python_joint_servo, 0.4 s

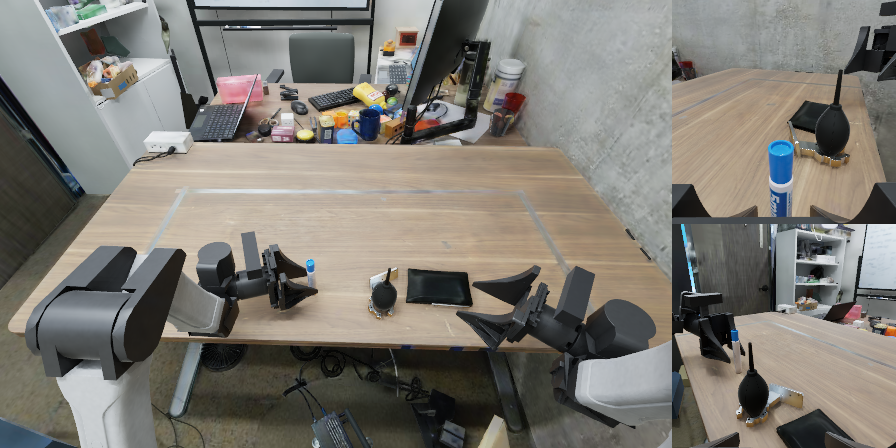R joints -27 102 24 78 -80 0, 331 -229 112, 60 80 0, 80 -60 0, 74. L joints -2 123 47 63 69 12, 406 80 48, 32 -94 -8, -95 -32 0, 46. Camera 27 13 633, 69 2 -72, 2 -100 0
right.servo_j([-0.469, 1.772, 0.416, 1.357, -1.399, 0.001])
right.gripper.move(0.074)
left.servo_j([-0.037, 2.140, 0.819, 1.100, 1.202, 0.207])
left.gripper.move(0.046)

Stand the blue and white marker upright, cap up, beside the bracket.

left.servo_j([-0.018, 2.115, 0.804, 1.082, 1.214, 0.212])
left.gripper.move(0.047)
